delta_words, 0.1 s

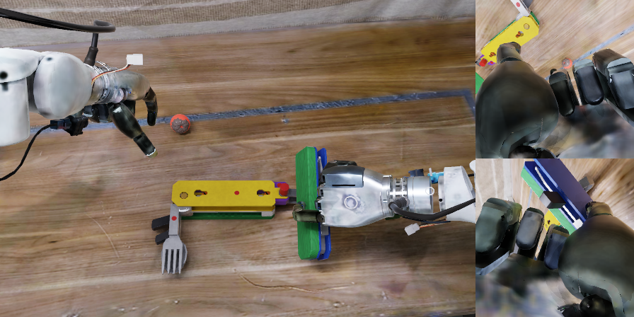R 133 767 441, -28 80 53, 95 29 8, 34, tips -11 -137 245, -11 -181 246, 5 -144 145, 30 -140 147, 46 -147 132. L -144 661 504, 10 98 -18, -15 19 97, 63, tips -53 129 237, -51 203 234, -22 150 141, 1 149 140, 15 160 128. Camera 881, 0 82 57, 100 0 0

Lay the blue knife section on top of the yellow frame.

R left 18 up 11 away 1 tipaway 2 cw 4 tipleft 4 close 34i500500500l500500500 L right 36 up 17 away 8 tipnear 4 ccw 2 open 2
